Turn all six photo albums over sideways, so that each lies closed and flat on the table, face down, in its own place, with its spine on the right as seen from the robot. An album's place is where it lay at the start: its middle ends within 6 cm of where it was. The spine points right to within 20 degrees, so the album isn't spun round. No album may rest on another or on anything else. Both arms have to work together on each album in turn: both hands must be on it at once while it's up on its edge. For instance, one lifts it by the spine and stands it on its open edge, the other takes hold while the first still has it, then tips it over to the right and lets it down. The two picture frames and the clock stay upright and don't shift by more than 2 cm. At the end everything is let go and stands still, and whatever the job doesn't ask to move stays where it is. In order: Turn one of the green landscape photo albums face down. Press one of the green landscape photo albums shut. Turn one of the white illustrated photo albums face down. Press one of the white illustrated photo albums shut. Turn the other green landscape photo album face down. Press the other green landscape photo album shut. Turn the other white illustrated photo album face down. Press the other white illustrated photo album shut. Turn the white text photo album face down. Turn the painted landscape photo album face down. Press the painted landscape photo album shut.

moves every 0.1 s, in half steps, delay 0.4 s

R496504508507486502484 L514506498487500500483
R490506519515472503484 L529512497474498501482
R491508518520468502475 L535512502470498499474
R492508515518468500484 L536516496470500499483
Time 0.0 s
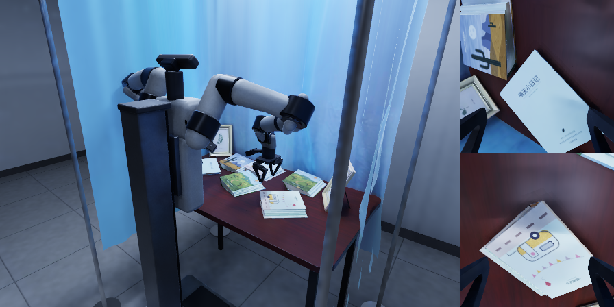C520 R538628525499600499565501576089e545540450 L469625586536582545448558437089e390534575

R492508515517470499476e489478493 L532518494469500500475
R489510517520470499484e490480498 L533518493467500501483e526496512
R498500525523468496477 L535516492469502500478e529496512
R499496530523468493486 L540510498472504500487
R497506521520470493482 L540510495470504499482
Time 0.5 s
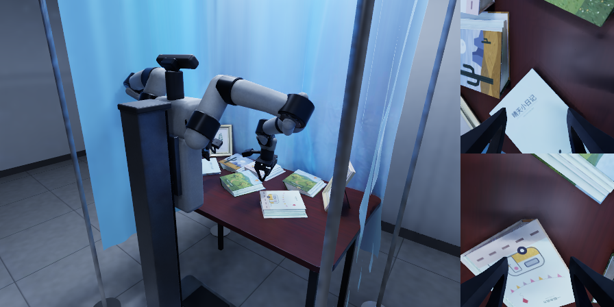C520 R535631529495599512545492589051e544538446 L477627587537589527449544426049e392534576

R494510518520470493490 L539512496470504499489
R487512516519470495490 L534520487467506501490
R490510516520472493495 L536518490467506501500
R490510519522472492500 L538516492469506500500
R487512519521470490500e503504513 L539516491469506500500
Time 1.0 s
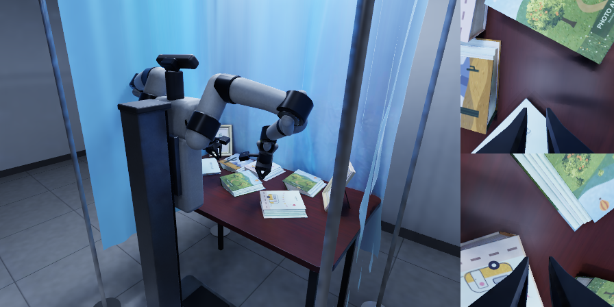C520 R533632535493595529519472594015e543537445 L486630587538593501448523418014e397535579

R486512520521472488496e504506517 L538516489469508500496
R485504529524470488500 L539516488469510500500
R489498530524472488500 L535514489472510500500
R490504519517478489500 L531512487476508499500
R489506515514484491500 L525510487480506498500
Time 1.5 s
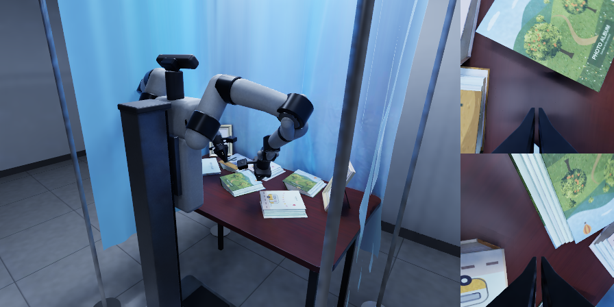C520 R530636538490589544494456589002e543539446 L495634586537589474444500417002e404542583

R486504509507490496500 L517508489487504500500
R491504508507492496500 L514506491490504501500
R495502510508490494500 L516502494489504499500
R494504508506490495500 L515502496489504499500
R494504508506492495500 L512504493490504501500
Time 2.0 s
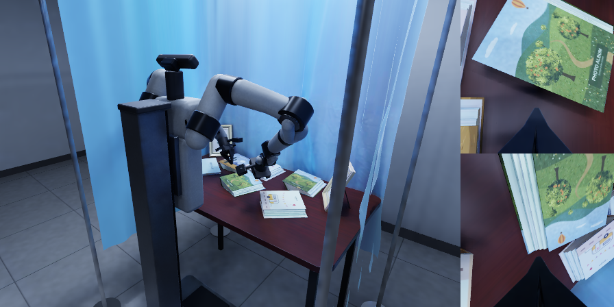C520 R528636544490582556473443578000e544541448 L502637586535582455438484423000e411549586

R494502508507492496500 L514504491492504499500
R492504506507492496500 L515504493492504499500
R496504508506494495500 L513504494492502499500
R494502505 L509504495
R498500504 L505502493
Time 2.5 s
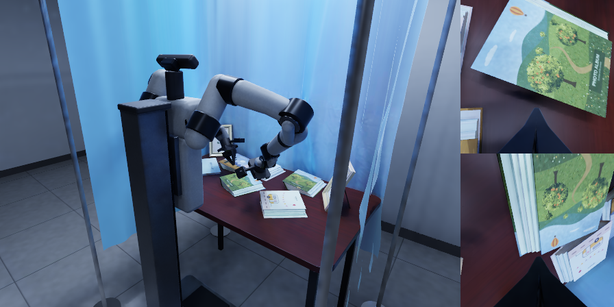C520 R527637545489579560465440572000e544543449 L504638585533578448436479426000e414552587

L503500495
L503500495
L503498495
L503498495
L502500496
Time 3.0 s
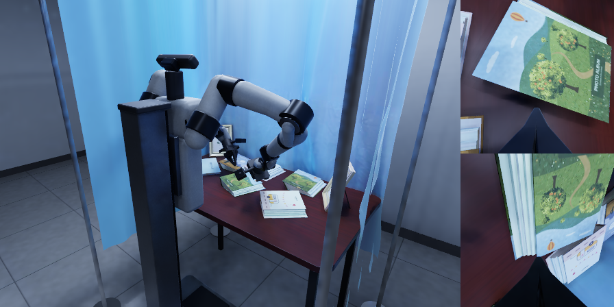C520 R526638546489577562462439569000e545544449 L506638585533576445435476428000e416554587

L502500496
L502500496
L502500496
L502498496
L503498497
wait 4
R496528511 L502526496
R492556522 L504552492
R487554519 L501552486
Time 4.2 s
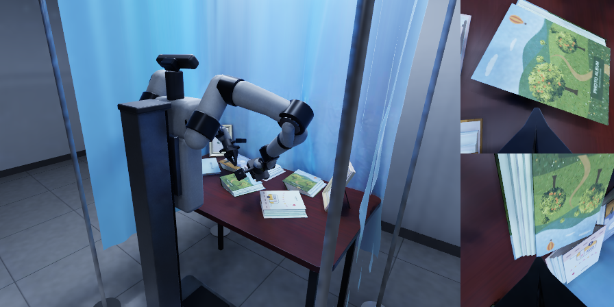C520 R526638546489577562462439569000e545545450 L506638584533576444435476428000e416555587

R487544519 L501550489
R494548518501498502500 L500552497
R497542515 L500544500
R491532508 L499534496
R490512516 L510516487
R491502523 L518508477
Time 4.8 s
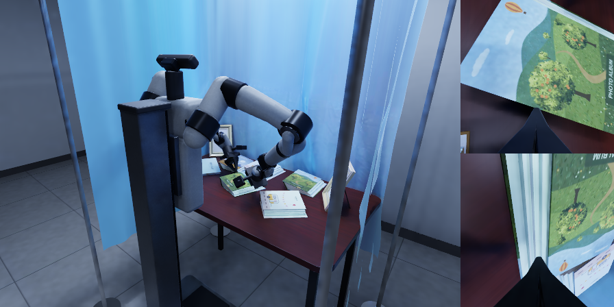C520 R526649550489578562461439569000e547553455 L507648582533575443435474429000e418560586

R492498515 L516496479501502502500
R495498507 L512484477
R497496503 L514460470498508501500
R497492500 L519438466498512504500
R500492494 L525422455494514505500
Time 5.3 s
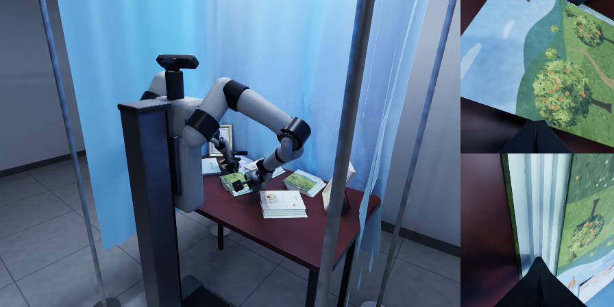C520 R524654552488577563461438568000e547559459 L508654581534575443436475428000e420565586

R504494492 L527422451494514505500
R504496492 L521450459494510502500
R505498490 L519454455495510504500
R504498486 L521448451495510507500
R502500487 L518452450495512504500
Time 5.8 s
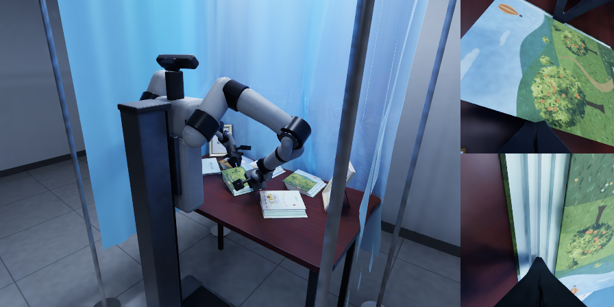C520 R525653553488577563461438568000e547558459 L510643578527577443435470430000e422558587

R503502485 L523456447495512504500
R501504483 L523460447495510510500
R498504486 L517470455495510504500
R498506486 L520472449495510504500
R498504486 L523474449496508508500
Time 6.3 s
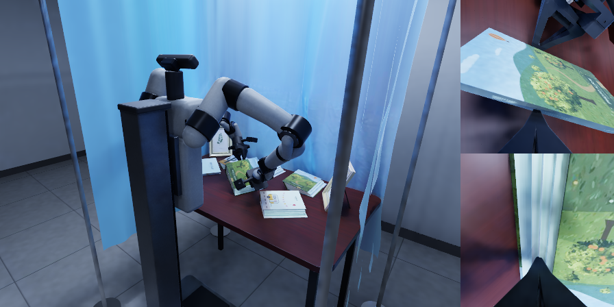C520 R526651552489576564461437568000e547556457 L516631571520577439432466435000e427553587

R500504487 L526474444496508508500
R501504489 L524480451497508505500
R507478474493500495500 L509492477
R509454458488500489500 L502498493
R518440456487500485500
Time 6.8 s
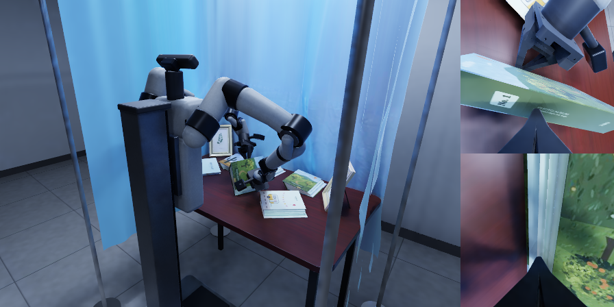C520 R527652550489577563461438568000e547555456 L521624559512576436431460440000e433550586

R517436465485502482514 L497502503
R509434464482502479509 L497502503
R495440470486502483506 L497502503
R490440482486504480514 L497502503
R474440485481504477515 L497502503
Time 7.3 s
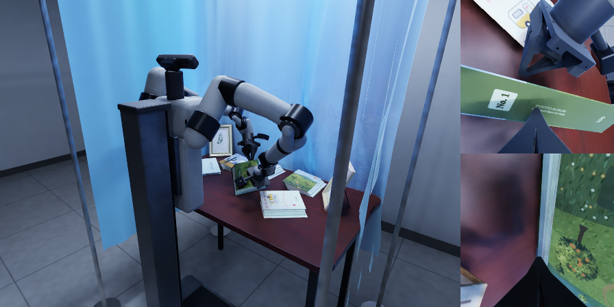C520 R528644542494582557458446573001e545546451 L524622554509575434429458443000e438550585

R469448495486500483509
R472450498486500483518
R471450490481504477517e491466518
R462450498486502483509e494466524
R461444507489498483518
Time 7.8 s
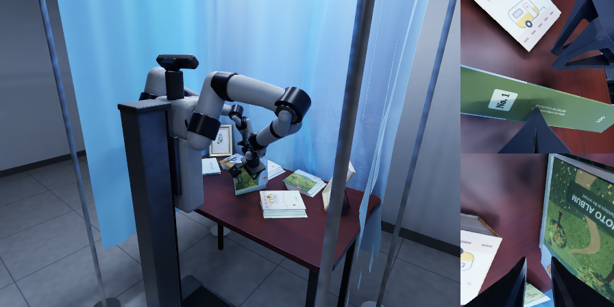C520 R524632536508589544452464580022e541535445 L524622554509575434430458443000e438550585

R463442500485502479517
R459452495486500483509
R454454505485498482517
R458456506482502479516
R462462511487498482509
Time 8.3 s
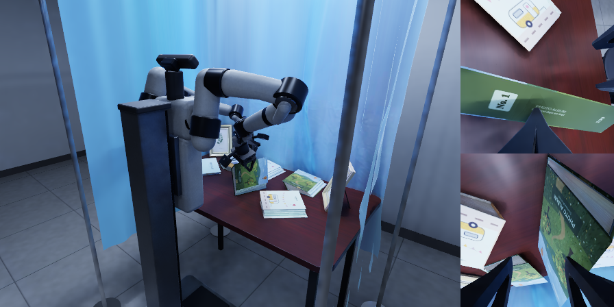C520 R516618534525592530449486585051e539527450 L524622554509575434430458443000e438550585

R472486516488498486510
R479502518488500489509
R478508524491500492505
R480510514492500496500e488494560
R485506510492500496500e482486547
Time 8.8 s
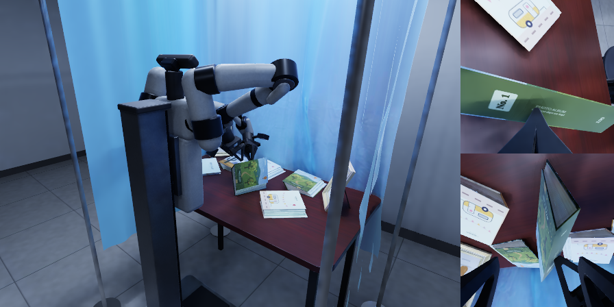C520 R506608536539590519449504586073e537516468 L524622554509575434430458443000e438550585

R489500512496500495500
R492500509
R494502505495502497500
R495502504495502497500e484488527
R493502504e481484527
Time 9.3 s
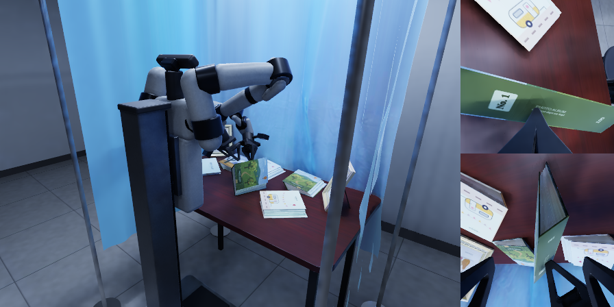C520 R502610540545589513450512586079e535516483 L524622554509575434430458443000e438550585

R494500508499500496500
R497502503
hold
R500500494
R500500494
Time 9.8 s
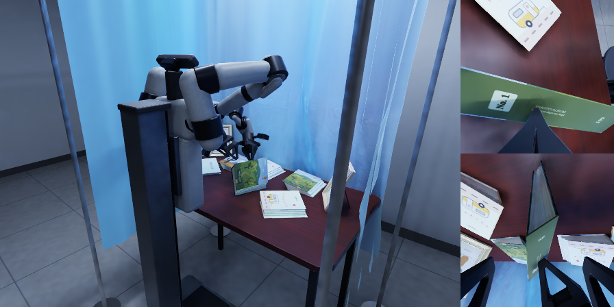C520 R501610543547588512450515586079e532514489 L524622554509575434430458443000e438550585

hold
hold
hold
R513520502507504505500
R525540505512508508500
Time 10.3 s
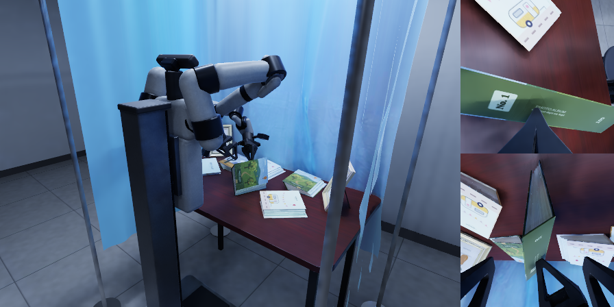C520 R500611543547587512451516586079e532515491 L524622554508575434430458443000e438550585

R531554508510504505492
R527554511505502503492
R524554513503500503489
R520556512501498502494 L502500499
R513542510501496502460
R502528506500496503460
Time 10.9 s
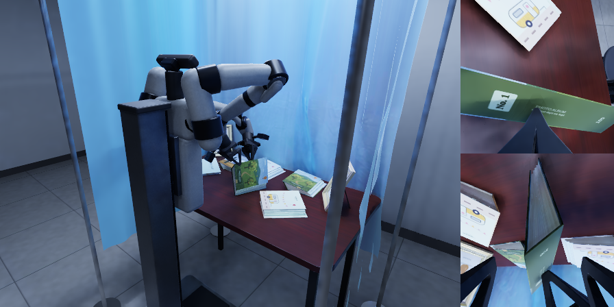C520 R505617543546588513454511588076e533518491 L524622554508575434430458443000e438550585

R498512507501496502471 L502502499
R498506504501498502487 L502502496
R498506504501498502487 L502504496
R497506503501498502487 L502502493
R498506504 L503500495
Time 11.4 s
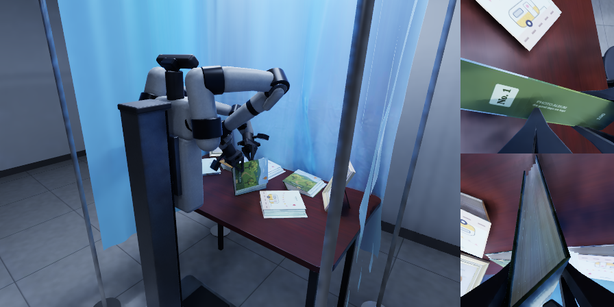C520 R511627545546588513455510589034e536525493 L523622555508575434430458443000e438550585

R497506503 L502500496
R490492501512492508490 L496488493
R482478497524486513490 L488476489
R479478497531484518490 L484478484
R482482500531486518490 L486490493
R488490502531488518490 L487478516
R490496501530488517490 L490456529
R484502500528486521490 L486446543502500496500
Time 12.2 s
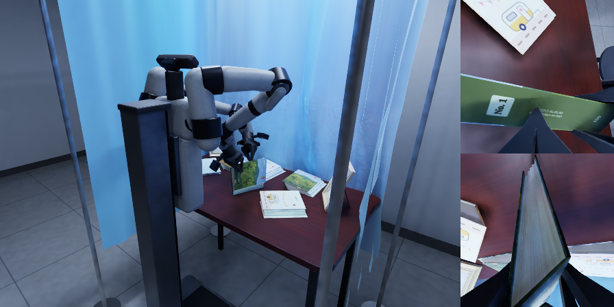C520 R508627544539589524450499587034e537524488 L523620552508574434429457444000e437549585

R483504501528486521490 L482450547502500493500
R487506500528486521490 L466474550502498493500
R487508503527486522490e516536445 L459490550502498493500
R493512504525488521490e516542445 L453502550502500493500
R493512504525488523490 L452508548504500492500
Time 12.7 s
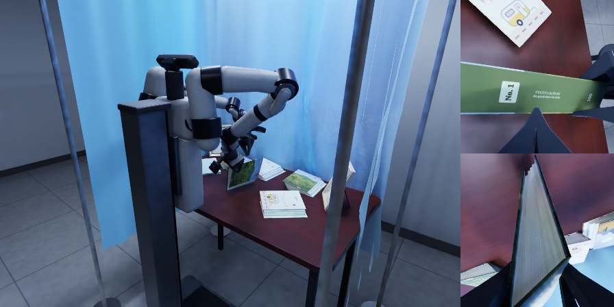C520 R505625544521584550443469576034e540525476 L519613557508575435430458443000e432544586

R490516506525486523490 L450522540505500490500
R489518509525488523490 L446534529505500493500
R488532510523486525490e514566483 L450546516504498492500
R485544510523486525490e514580486 L457552508505498488500
R495544497512492514516 L461558497505500490500
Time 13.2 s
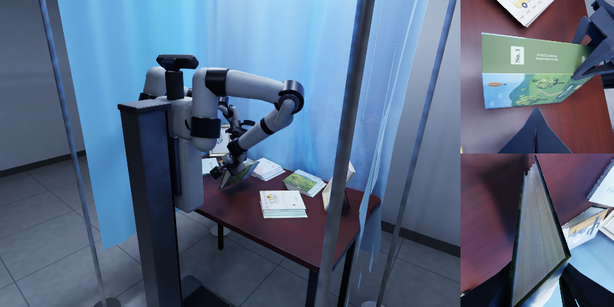C520 R502629544499573568444443560034e543533465 L509611570514576436428464441000e420540586

R496538485500496503517 L461560491505498490500
R498528491499496498527 L470558486505500488500
R499532493497496497517e502528493 L470560486505500490500
R502540493497498497523e501536492 L488560479503498495500
R502548490496500498516 L504556471502500493500
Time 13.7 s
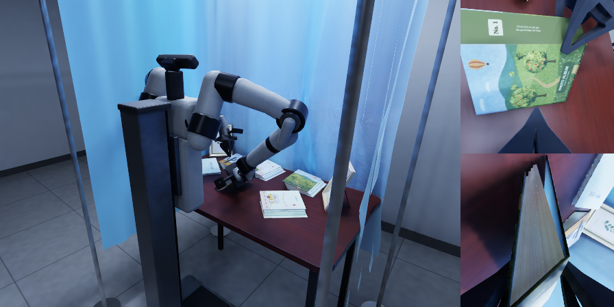C520 R503638546484561578450427546042e546547463 L498623572521577439426472439000e409542585

R509530479496500498518 L526550465
R512502480500498500511 L536542462
R510490487501496502506 L529526473
R514494486 L516526484
R511496485e498498473 L510534494
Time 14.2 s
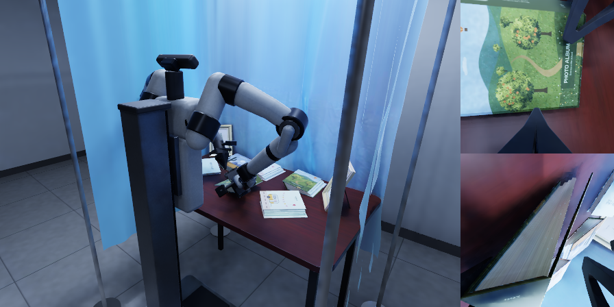C520 R504647544485563576448429548081e546552463 L494638569527577443426479436000e406548585

R511498485e497500471 L509534492
R507500489 L509520489
R498500488 L506516495
R498496491 L504516499
R502498490 L503518500
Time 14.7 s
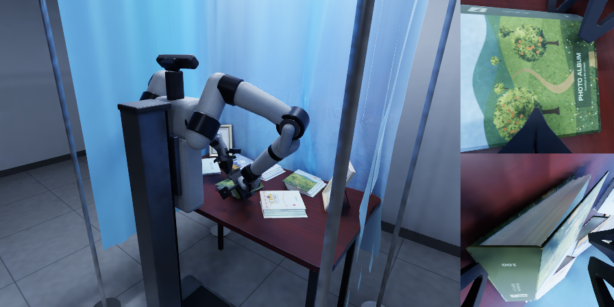C520 R509647541485563576447430548089e546551460 L499645564528577442425479437000e411555586

R502498490 L504514499
R501498492 L506508498
R501498492 L506506498
R502498490e497502481 L504506499
R505498490e496502480 L504506499
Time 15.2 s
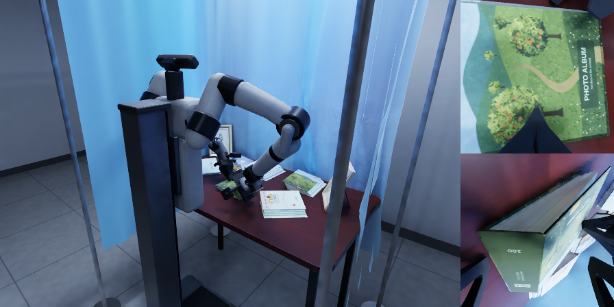C520 R510647539485563576447430548089e545550457 L499650564527577442425478437000e413559586

R501502489 L506504500
R489502491 L506504500
R490500495 L504504499
R490500495 L504504499
R490500495 L504504499
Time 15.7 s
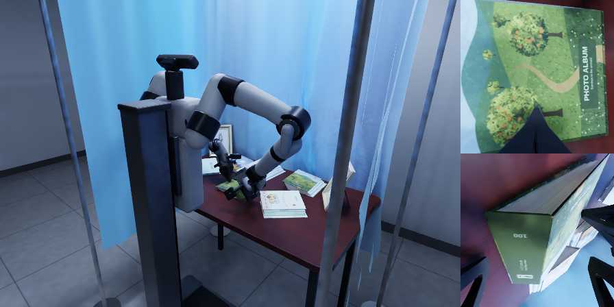C520 R513646538486563577447430547089e545549455 L499651563527577442425479437000e413559586

R492500494 L504504499
R492500494 L504504499
R490500495 L506504500
R490500495 L504504499
R490500495 L504504499
R490500495 L504504499
R490500495 L504504499
R492498496 L504504499
R496498498 L504504499
L506504500
L504504499
L504504499
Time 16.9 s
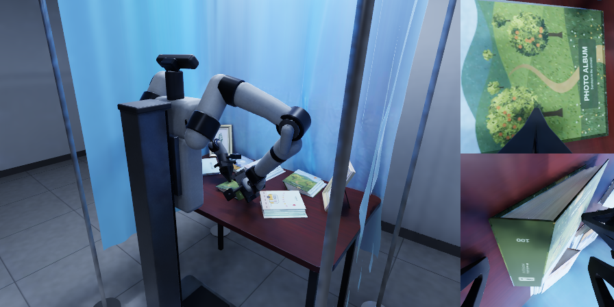C520 R512647537485563576447430547089e545549454 L499651563527577442425479437000e413559586

R500470494500500500480 L504468505
R502440487500500500480 L505430509
R519438482500502500469 L533430490497498497500
R532450479498506501480 L551460483495492497500
R524468479495506504491 L545484473493494498500
R533482467492508509481 L553490461492496496500
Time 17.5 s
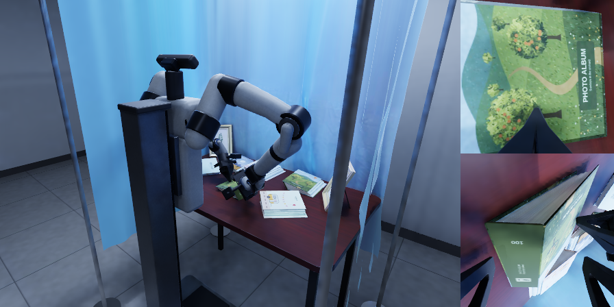C520 R510643536483563576448429547073e544547452 L500648562527576441425479438000e413559586

R546492456492510515480 L564490464490492495500
R549496459492510512491 L560490465490494495500
R556502458491510511485 L553494463492496496500
R554502455489512515485 L557494468493494498500
R560504450488514513492 L560492465492494496500
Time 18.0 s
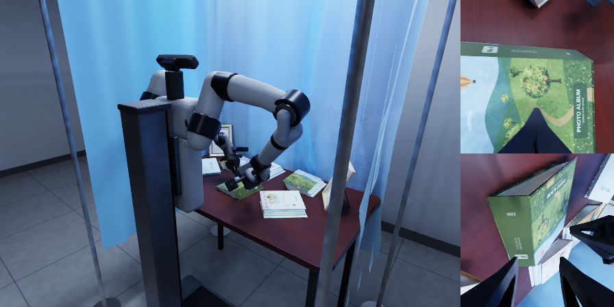C520 R514634529481565574454428551031e540536444 L509640558531574440428476435000e417558586

R557504452488512513500e487490475 L560490463490494495500
R558504451489512515500e489492478 L560494463490492495500
R549512443486514517500 L557494465492494496500
R542516435483516517490 L558492464490494498500
R551506452486514514490 L560490465490494498500
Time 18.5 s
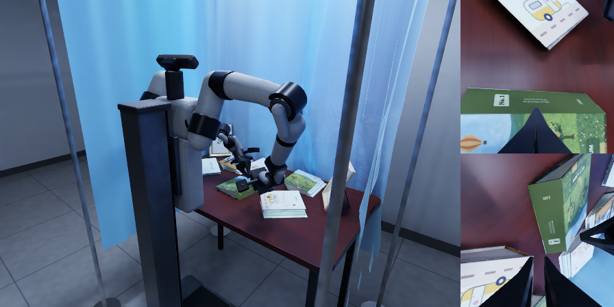C520 R526634517477569569468428561010e536531438 L522639550535569436431473433000e426565585

R552502456489512512500 L555490466492494496500
R534502472494508508500 L536492475495496497500
R525504477495508507500 L531494481495496497500
R524502479495508507500 L531496487496496498500
R526502478494508505500 L530494485496496498500
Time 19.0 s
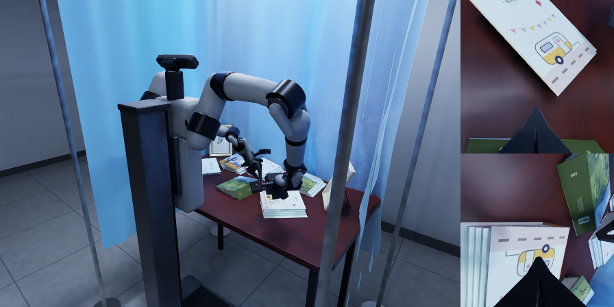C520 R538636504474573563484433572000e534529435 L535639542539564434435468431000e435571583

R523502483494508505500 L527490485495498497500
R521502485495506504500 L524492491495498497500
R518502487495504504500 L519494492
R514502491497504503500 L516494491
R513502494498504501500 L516492491497498497500
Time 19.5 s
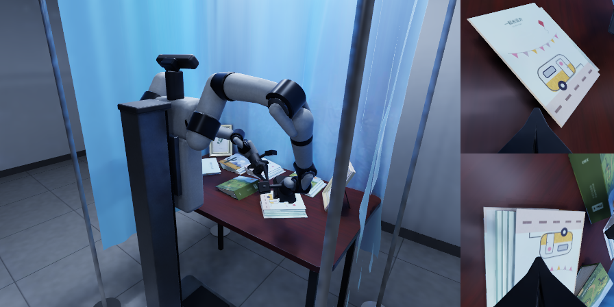C520 R543636498473575561492435576000e534529435 L542639537541561432436467431000e441575581

R512502493497504503500 L515494496
R512502493 L513496497
R512502495497504503500 L515494496497496500500
R509502495 L513494497
R507502499 L509494498
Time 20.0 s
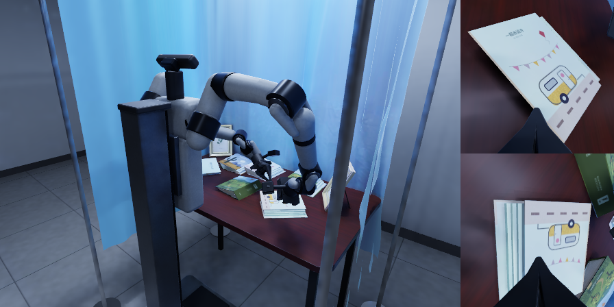C520 R546637495472576560496437578000e534529435 L545638535542560431436466431000e443576579

R506502500 L507496502
R506502500 L507496502
R506502500 L505496503
R506500500 L506494500
R506500500 L506494500
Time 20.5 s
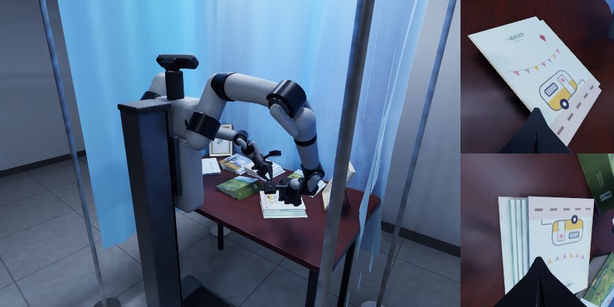C520 R548637494472576559498438579000e534529435 L546638535542559431437465431000e444577579

L506494500
L506494500
L506494500
L506496500
L503496500
L502496499
hold
R498530504 L500524497
R496560511 L500552494
R491558511 L498554494500502500500
R490550513 L497550490
R496552511 L498548486
R496546508 L498540486
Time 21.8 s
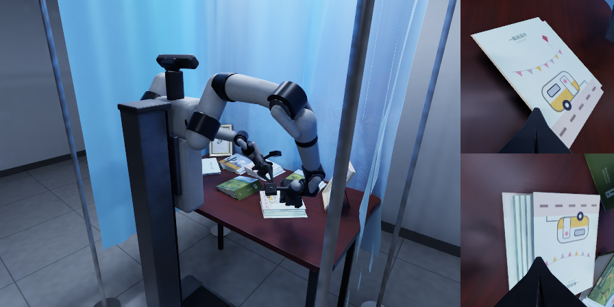C520 R549641494473577558499439580000e536531436 L547640535544559432438464430000e444578578

R489534509 L494534487
R500516516e503520495 L498518476
R500506521e502512490 L499510464
R490504506 L497498466499502498500
R490502495 L498484473499500496500
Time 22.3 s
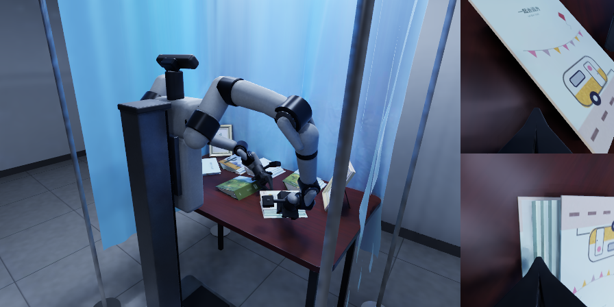C520 R547653496472577558500440580000e541540442 L547652534544559432439464430000e446583575

R492500494 L497458469495496491500
R492496491 L496440464488490489500
R494494490 L495432457487488488500
R496494485 L497430456486488486500
R497498490 L496456467489494491500
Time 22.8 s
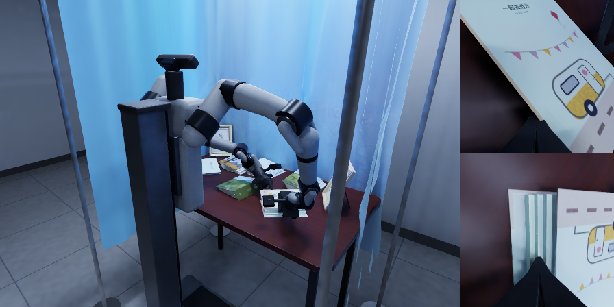C520 R548653500473576559499438579000e542542441 L547652530546558433439466428000e445585574

R495500488 L496460464488492492500
R494500487e496498485 L495452457487486490500
R494500487e496500485 L495454457489492491500
R489504483 L495460454489492491500
R491504484 L496458449489486491500
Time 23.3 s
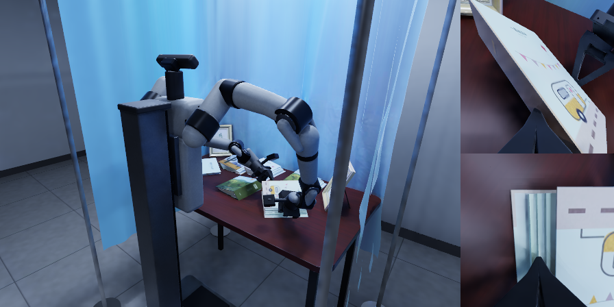C520 R549652497474576559500439579000e541541440 L548638524559548435445466424000e438587575

R494502487 L493456433485484489500
R494502487 L494462434487484490500
R494502487 L496476443488488492500
R494504487 L495478444489492493500
R498480473494498500500 L496490464495496497500
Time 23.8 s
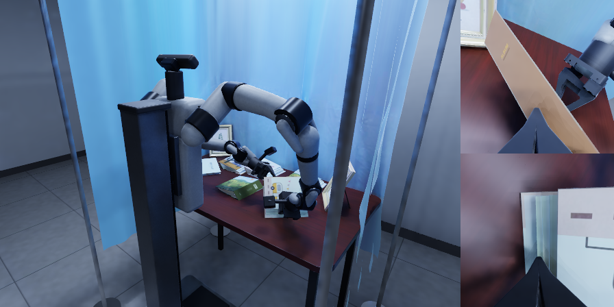C520 R549652495474577559499439579000e540541438 L548627515570538439450464421000e435591573

R505456456486496499500 L497494481
R516442450482496497500 L499500496
R524434467480496498514
R522432476479496500509 Le496510493
R525436487482496497507 L499500496e495510491
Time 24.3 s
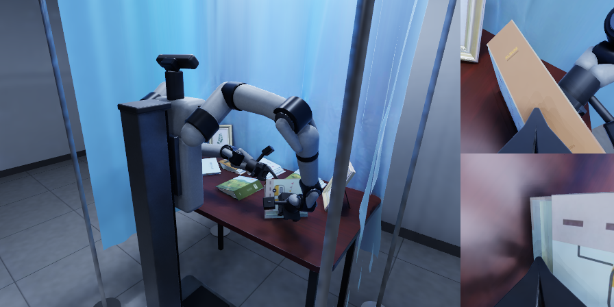C520 R547651490472578556499441581000e539539437 L548621503578529444457459419000e433599567

R528438500477498498515 L499498496
R529436512473498499515
R525446521482498497508
R525450518479498497518
R526446515473498499517
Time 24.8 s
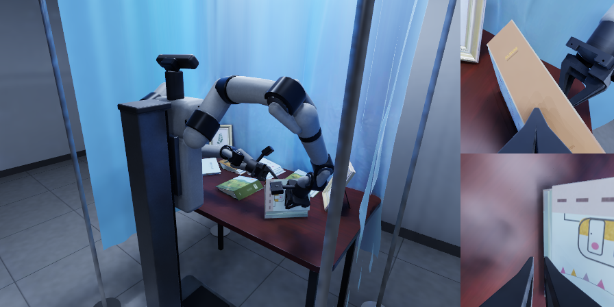C520 R552636482470588538496459591012e533526433 L548621503579528445458459419000e432600566

R524452519480498498509
R525452523482500497518
R527450516473500499517
R525458518480500498509
R527458532481502496516 Le495510491
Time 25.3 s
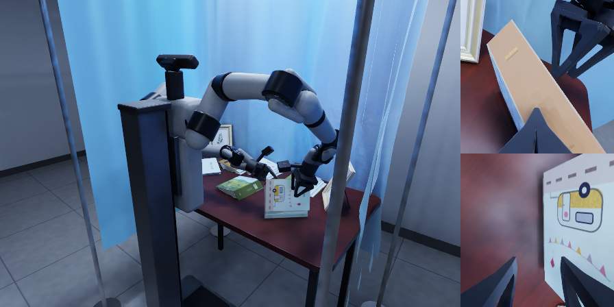C520 R559622486471594517495480598039e531522432 L547621503578528445458460419000e432600566

R523464528472504498516 Le495510491
R520470530479502497509
R510488533487502498509
R503506531489504499509
R500510534490502501505
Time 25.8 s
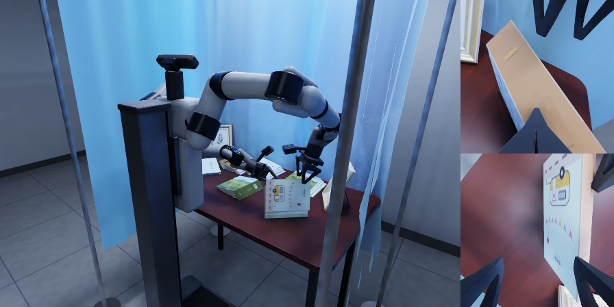C520 R565611490471596496495502600067e533522434 L547621502578528445457460419000e432601565

R500506528492502499500
R501504520493502498500
R500504516
R502504514496502498500e511514504
R503504513e511514504
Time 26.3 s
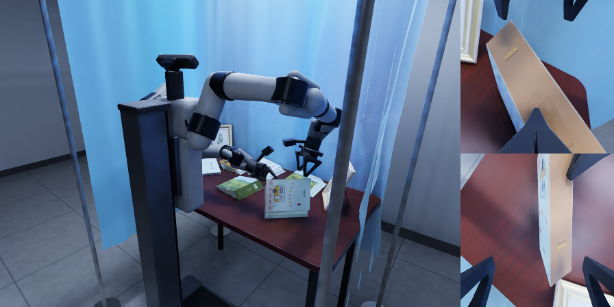C520 R567609497472595486496513599079e537525439 L547621502578528444457460419000e432601565

R492510506494500502500
R493514501491502502500 Le495510491
R496508511 Le495510491
R498504507
R498504501 L499500496
